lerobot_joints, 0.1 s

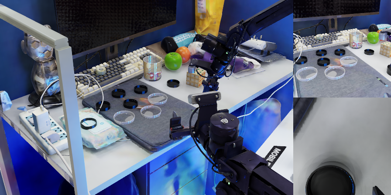R joints 20 98 62 -31 0 -2, 360 -169 55, 33 14 -93, 37 -93 -1, 72. L joints -19 3 2 3 15 2, 214 183 198, 83 -56 1, -56 -83 -1, 88. Camera -198 897 725, 53 -68 -51, -79 -62 0
{"right_j1.pos": 20.5, "right_j2.pos": 98.1, "right_j3.pos": 62.4, "right_j4.pos": -31.1, "right_j5.pos": -0.3, "right_j6.pos": -1.8, "right_grip.pos": 82, "left_j1.pos": -19.4, "left_j2.pos": 3.4, "left_j3.pos": 2.4, "left_j4.pos": 2.8, "left_j5.pos": 15.4, "left_j6.pos": 1.8, "left_grip.pos": 100}

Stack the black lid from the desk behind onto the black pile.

{"right_j1.pos": 15.7, "right_j2.pos": 100.5, "right_j3.pos": 75.7, "right_j4.pos": -43.0, "right_j5.pos": -3.0, "right_j6.pos": -9.6, "right_grip.pos": 82, "left_j1.pos": -19.4, "left_j2.pos": 3.4, "left_j3.pos": 2.4, "left_j4.pos": 2.8, "left_j5.pos": 15.4, "left_j6.pos": 1.8, "left_grip.pos": 100}
